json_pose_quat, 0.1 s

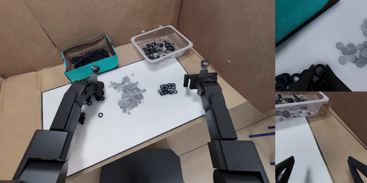R 604 -279 77, 84 -10 -53, -3 -99 14, 99. L 582 230 15, 58 -17 -80, -30 -95 -1, 23. Base. Camera 216 23 590, 50 0 -87, 0 -100 0
{"right": {"position": [0.604, -0.279, 0.077], "rotation": [0.070, 0.874, 0.022, 0.481], "gripper": 0.099}, "left": {"position": [0.582, 0.230, 0.015], "rotation": [0.044, 0.937, -0.145, 0.316], "gripper": 0.023}, "base": [0.000, 0.000, 0.000]}

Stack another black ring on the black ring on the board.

{"right": {"position": [0.604, -0.279, 0.078]}, "left": {"position": [0.586, 0.228, 0.026], "rotation": [0.042, 0.937, -0.145, 0.316], "gripper": 0.019}, "base": [0.000, 0.000, -0.001]}
